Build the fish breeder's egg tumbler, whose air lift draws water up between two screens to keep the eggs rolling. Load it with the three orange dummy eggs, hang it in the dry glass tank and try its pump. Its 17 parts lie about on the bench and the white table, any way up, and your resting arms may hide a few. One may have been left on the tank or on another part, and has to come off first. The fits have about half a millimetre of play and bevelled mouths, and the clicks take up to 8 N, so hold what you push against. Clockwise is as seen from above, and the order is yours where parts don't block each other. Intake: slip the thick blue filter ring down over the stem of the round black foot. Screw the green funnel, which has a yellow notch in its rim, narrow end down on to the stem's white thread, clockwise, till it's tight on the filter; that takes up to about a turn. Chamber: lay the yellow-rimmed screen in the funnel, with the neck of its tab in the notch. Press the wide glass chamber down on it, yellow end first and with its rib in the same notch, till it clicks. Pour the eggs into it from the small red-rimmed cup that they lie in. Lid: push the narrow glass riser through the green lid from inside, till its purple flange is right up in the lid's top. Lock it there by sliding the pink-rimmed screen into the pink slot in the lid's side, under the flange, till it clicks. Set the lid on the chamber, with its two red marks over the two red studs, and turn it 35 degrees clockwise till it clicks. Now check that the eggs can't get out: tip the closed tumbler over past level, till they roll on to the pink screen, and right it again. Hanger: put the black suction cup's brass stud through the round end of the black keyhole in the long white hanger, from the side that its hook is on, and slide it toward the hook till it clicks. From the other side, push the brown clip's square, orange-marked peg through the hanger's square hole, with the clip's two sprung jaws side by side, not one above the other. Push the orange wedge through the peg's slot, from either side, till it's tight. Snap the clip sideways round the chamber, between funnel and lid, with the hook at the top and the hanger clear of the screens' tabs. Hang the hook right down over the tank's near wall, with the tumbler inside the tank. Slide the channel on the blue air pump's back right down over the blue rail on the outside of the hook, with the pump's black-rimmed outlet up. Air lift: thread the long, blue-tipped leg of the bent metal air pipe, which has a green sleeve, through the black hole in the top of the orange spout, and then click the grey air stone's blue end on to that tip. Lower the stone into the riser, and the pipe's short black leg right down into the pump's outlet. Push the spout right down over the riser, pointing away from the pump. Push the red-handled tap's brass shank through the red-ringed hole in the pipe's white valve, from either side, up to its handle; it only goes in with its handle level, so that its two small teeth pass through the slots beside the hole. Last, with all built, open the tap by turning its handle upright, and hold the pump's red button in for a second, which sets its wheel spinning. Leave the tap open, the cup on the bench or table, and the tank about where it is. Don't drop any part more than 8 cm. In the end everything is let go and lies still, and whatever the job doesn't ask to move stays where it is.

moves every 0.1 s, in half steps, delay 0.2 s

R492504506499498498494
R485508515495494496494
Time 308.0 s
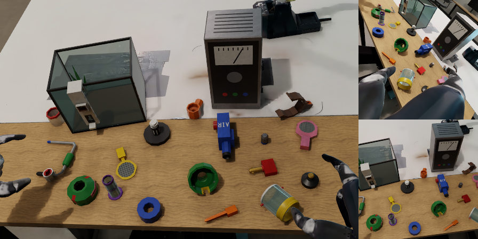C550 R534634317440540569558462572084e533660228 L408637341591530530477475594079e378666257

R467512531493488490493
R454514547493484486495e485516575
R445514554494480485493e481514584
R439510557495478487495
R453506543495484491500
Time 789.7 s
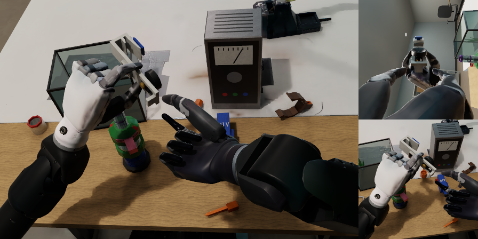C550 R483608340442475578481597517045e566618288 L469606357587503548512402485030e389657306

R497498504
R497498506
R489496513
R486496516
R487494514
R490496512
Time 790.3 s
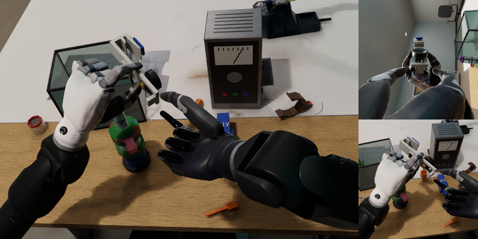C550 R482607342442475578481597517045e565617290 L469606357587503548512402485030e389657306

R490496512e495486516
R489496513e493484517
R490494512
R491496509
R490496507
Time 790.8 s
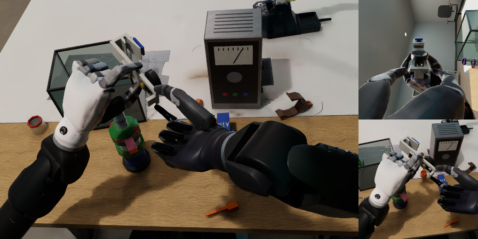C550 R480606344442476578482597517045e564616293 L469606357587503548512402485030e389657306

R494498505
R496500502
R498502501499500498460
R497502499499500498460
R498500501500500500474
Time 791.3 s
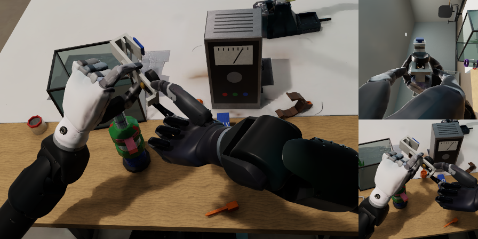C550 R479606346442476578482597517032e563615295 L469606357588503548512402485030e389657306

R498500501500500500474
R498498501500500500474
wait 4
L500500500500500500517
L500500500500500500517
L500500500500500500511
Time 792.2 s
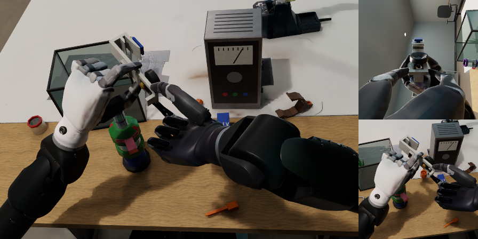C550 R478606346442476578482597517032e562615295 L469606357587503549512402485030e389657307

hold
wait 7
L494500497
L486500491
L478500489
L476502488
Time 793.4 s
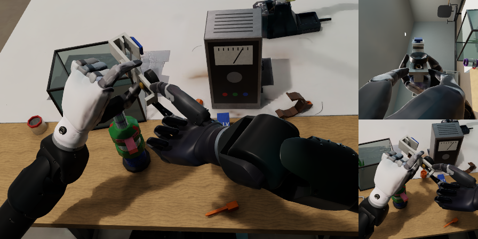C550 R478606346442476578482597517032e562615295 L468605356587503548512402484037e388657306

L477502490
L482504491
L486504494
L487504493
L485502492
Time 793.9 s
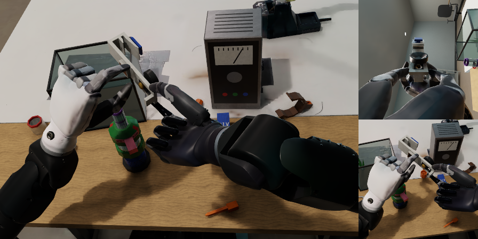C550 R478606346442476577482597517032e562615295 L464605354587502549512402484038e384657304

L486504494
L491504496
L496504497
hold
L498504501
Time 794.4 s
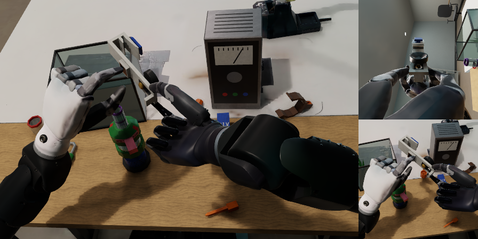C550 R478606346442476577482597517032e562615295 L462605353587503549512402484038e382657303

L498504501
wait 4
R512504496503496501490
R521508493504494503490
R543520487508490503490
R556526482511484503490
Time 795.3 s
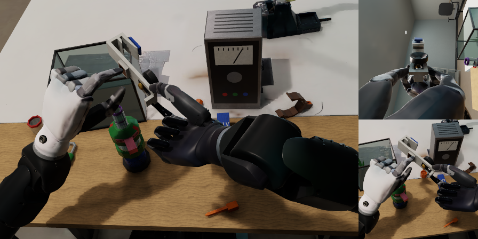C550 R479606345439474575481597518032e565616291 L462605353587503549512402485038e382657303

R565540482510482502490
R563544483512482501490
R551546485513482502490
R539544484513482502490
R525542482513480502490e515494472
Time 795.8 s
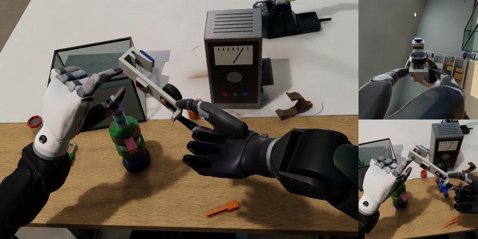C550 R490612340427463557474593527032e574617276 L462605353587503549512402485038e382657303

R514538484514478504490e514480488
R503538485513476502490
R493532488514476501490
R480526488516476501490
R472524490517474502490
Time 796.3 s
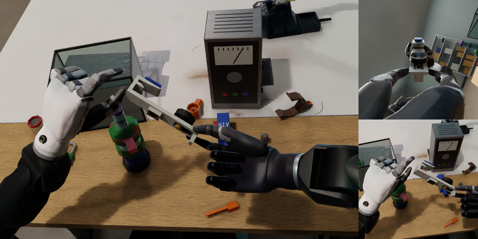C550 R492622336419453536463587532032e576615273 L462605353587503549512402485038e382657303

R457524491518472504490e474500554
R446522492517474502490
R460510496511484503490
R464504496507488505490
R466508495506488503490e482488539
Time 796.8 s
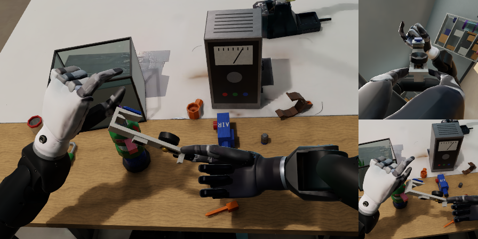C550 R484628335415449513456582536032e572614282 L462605353587503549512402485038e382657303

R466508495506490503490e482480543
R470502498507490501490
R476498501507492501490
R484498499503494501490
R485500497503494501490e491476525
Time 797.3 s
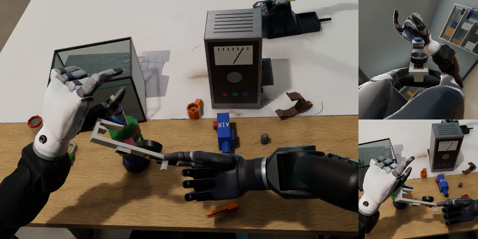C550 R478631334415447505452580537032e568613289 L461605353587503549512402485038e382657303

R483500498503494501490e489470531
R482496500503494501490
R483494502504496503490
R487496500
R490496498e491480518
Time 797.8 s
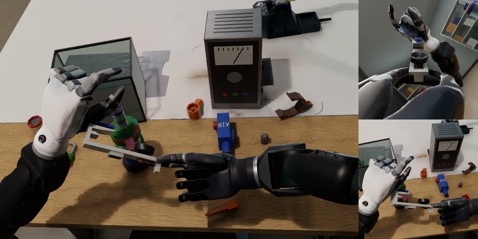C550 R475632334415447502451579536032e566610293 L461605353587503549512402485038e382657303

R493496499e495480516 L503500496
R494494501 L503500496
R496492502
R496494500
R496494500
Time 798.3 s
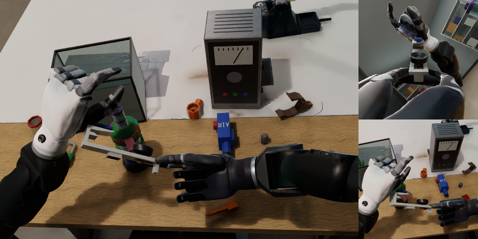C550 R475632334415447501451579536032e565609295 L461605353587503549512402485038e382657303

R496494500
R497496499
R498496501
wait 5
L497498504
L491496509
L483488520504504503500
L474482532505506504500
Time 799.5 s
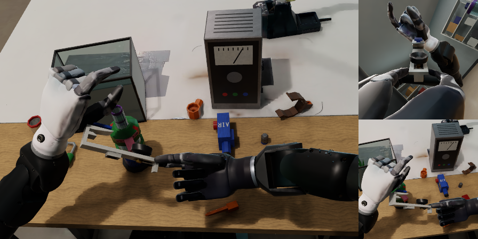C550 R474632334415447501451579536032e565608295 L460605353587503549511402485038e380656304

L470480541511510508500
R504506498 L471480540515514512500
R504506498 L477486533516520518506
R504506498 L477486526517522520506e439408568
R501504497 L477492517517522520506e437404560
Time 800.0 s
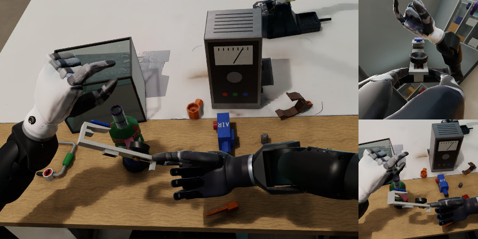C550 R473631334416446500450578537032e565608296 L457604358594509534518404477039e373647312

R501504497 L477496508517522523500
L475500495512520523505
L473502487509520522500
L471510475506518524505e440402523
L471514466505516527505
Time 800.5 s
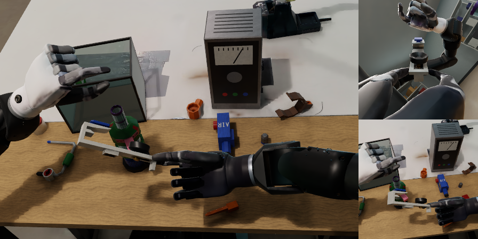C550 R473631334416446500450578537032e565608296 L453607357596523515527410465044e363631321

L470514452506514524505
L473514449503510519500e454440490
L477510460500506513500e464450492
L480506470500504509500
L484502474501502506500
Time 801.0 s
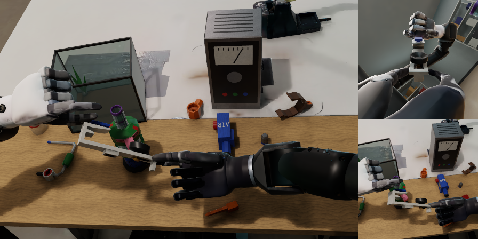C550 R474631334416446501450578537032e565608296 L447614345590544501541418461047e351615323

L488502477
L489502483502498504500e482462496
L489506488500498504500e485456501
L491496491
L493490495
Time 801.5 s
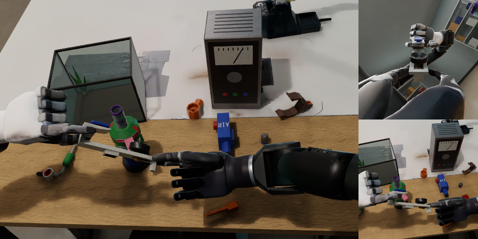C550 R474631334416446500450578537032e565608296 L445618338587549498545419461047e347609321

L494492492502500499500
L494496492e494474501
L494498492503498501500e492470502
L496492500
L497486506
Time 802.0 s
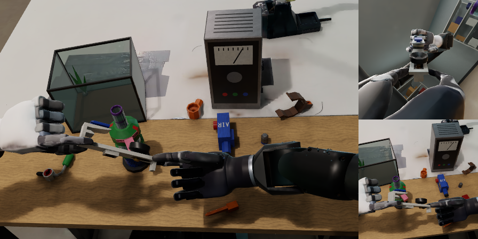C550 R474631334416446500450578537032e565608296 L444619334586551497546420462047e345605321

L497486508
L497488508
L497488508
L497488508
L498490505
L499494503
L499496503
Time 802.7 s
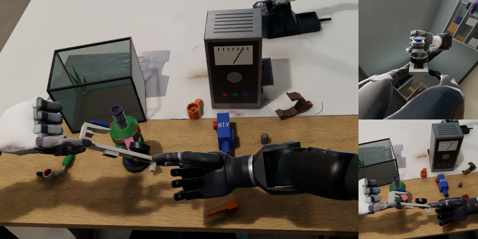C550 R474631334416446500450578537032e565608296 L443618334586551498546420461047e345603321

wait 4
L503502501
L506504499
L513508500
L521512500
L518510500e515496515
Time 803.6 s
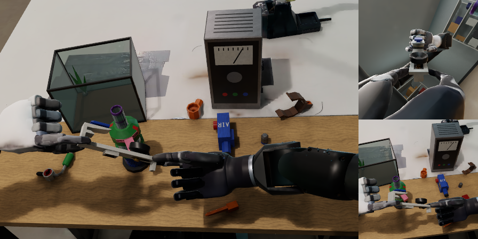C550 R474631334416446500450578537032e565608296 L444617335587549499545420460047e345603321

L514510501e513492516
L513508500
L516508501
L513508500499500503500
L512508501
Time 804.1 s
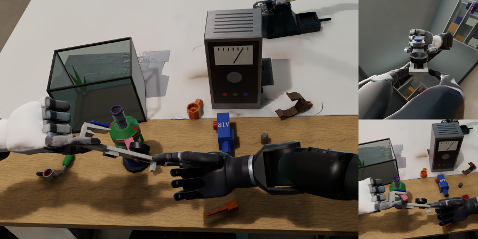C550 R474631334416446500450578537032e565608296 L447619335587550499545420460047e347603324

L512508501
L509506500
L504506500
L503504501501500502460
L503504501501500502460
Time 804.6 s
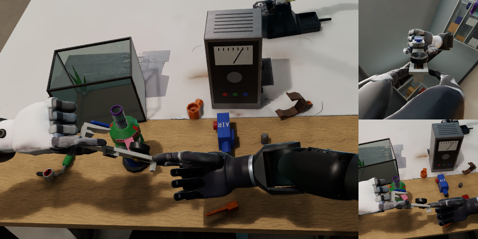C550 R474631334416446500450578537032e565608296 L449619335587550499545420460047e349604325

L503506501501500502473
L503506501500500500473
L503504501500500500473
hold
hold
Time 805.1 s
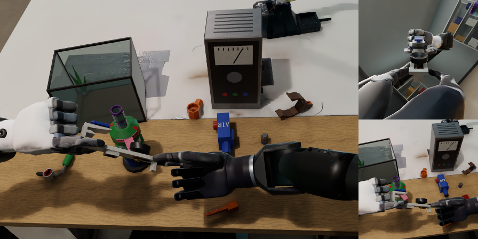C550 R474631334416446501450579537032e565608296 L449620335587550499545420460031e349604325

hold
hold
R500500500502500499514
R500498500502500499514
R500498500500500500510
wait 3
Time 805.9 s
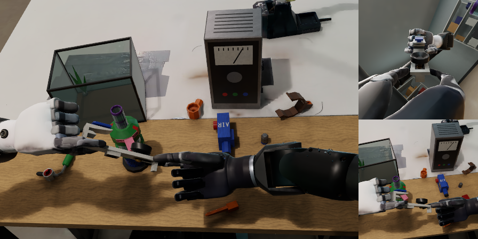C550 R474631334416446500450579537035e565608295 L449620335587550499546420460031e349605325

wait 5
R507506501
R513510500
R520512499
R522516500e504486503
R522516500e503482505
R517510502
R514504506
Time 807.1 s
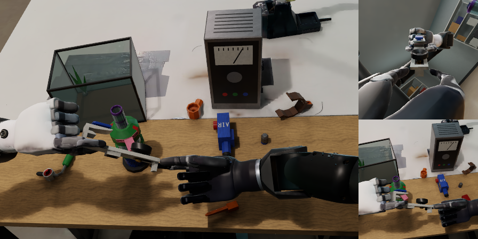C550 R477635333416446501450579535036e566608295 L449620335587550499545420460031e349605325

R515508503
R514510501
R513510500e500488504
R508508498e499488507
R505502502
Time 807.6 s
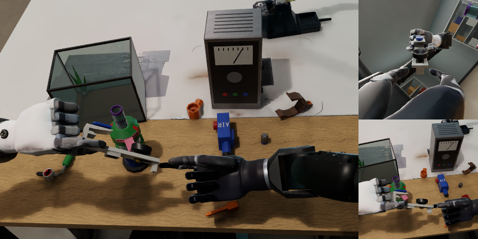C550 R480635334416445501449578536036e566606295 L449620335587550499545420460031e349605325

R503496505
R502498504
hold
hold
R508492498
